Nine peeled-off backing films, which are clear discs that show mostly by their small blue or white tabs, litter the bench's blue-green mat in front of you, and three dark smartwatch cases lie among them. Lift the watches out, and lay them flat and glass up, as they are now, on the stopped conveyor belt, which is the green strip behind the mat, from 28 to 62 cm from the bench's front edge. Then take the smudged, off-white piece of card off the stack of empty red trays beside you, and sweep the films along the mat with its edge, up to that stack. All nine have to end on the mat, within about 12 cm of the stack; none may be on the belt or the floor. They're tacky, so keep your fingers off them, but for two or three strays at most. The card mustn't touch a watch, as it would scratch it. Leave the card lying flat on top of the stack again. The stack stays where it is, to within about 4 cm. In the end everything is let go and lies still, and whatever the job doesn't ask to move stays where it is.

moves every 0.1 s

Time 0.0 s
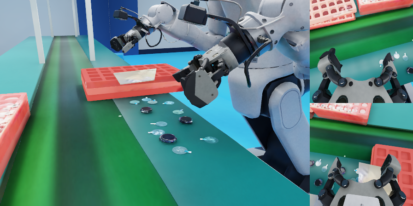C520 R458538504427556461452498588121e570535556 L508537365419558494492499600121e611531418

L497500503e500500499
L490502512500503499500e499499495
L481505525500508498500e498498490
L475508537499511496500e497497486
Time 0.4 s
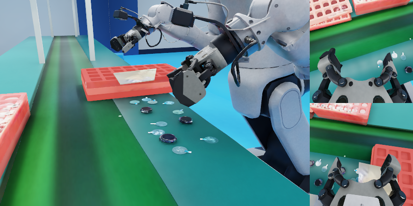C520 R458538504427556461452498588121e570535556 L505539370420560498496499600121e611531416

L472513547499512495500e497496483
L473520556498514493500e498495480
L479528561497515490500e497494478
L487535563496515489500e497493477
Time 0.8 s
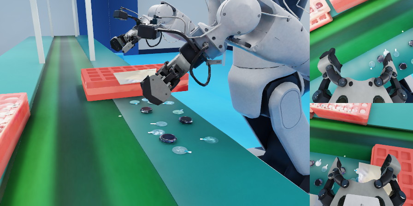C520 R458538504427556461452498588121e570535556 L494548394428569511516501599121e610529408

L497542561496515488500e498492477
L508549556495514486500e499492477
L517551549494513486500e499491478
L523550540493512487500e500491481
